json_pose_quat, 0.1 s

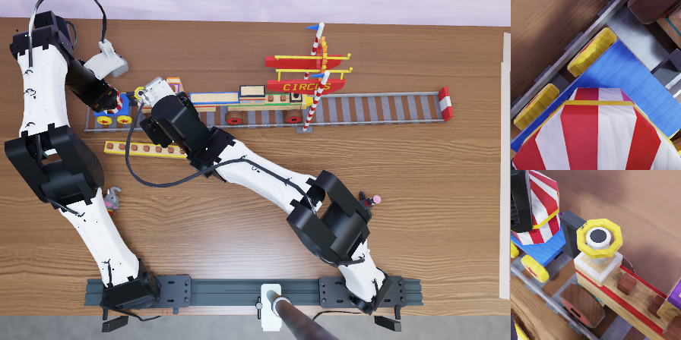R 400 221 172, 65 57 -50, 66 -75 0, 70. L 459 371 110, 11 -12 -99, -68 -73 1, 62. Camera 40 21 912, 28 -2 -96, 0 -100 2
{"right": {"position": [0.400, 0.221, 0.172], "rotation": [0.176, -0.812, -0.304, -0.466], "gripper": 0.070}, "left": {"position": [0.459, 0.371, 0.110], "rotation": [0.035, 0.927, -0.366, 0.074], "gripper": 0.062}}

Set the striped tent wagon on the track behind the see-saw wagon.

{"right": {"position": [0.400, 0.221, 0.173], "rotation": [0.177, -0.812, -0.304, -0.467]}, "left": {"position": [0.459, 0.373, 0.109], "rotation": [0.032, 0.927, -0.366, 0.074], "gripper": 0.057}}
